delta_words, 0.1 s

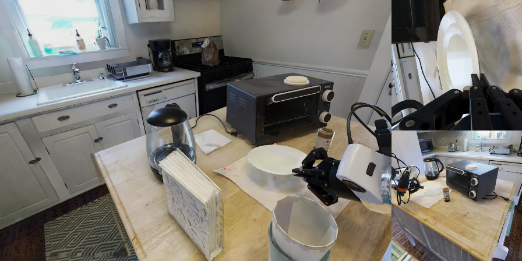R 249 348 383, -28 53 80, 17 85 -50, 5. Camera 422, -3 48 88, 100 6 0

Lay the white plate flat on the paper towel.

R left 2 down 26 away 2 tipright 1 close 4
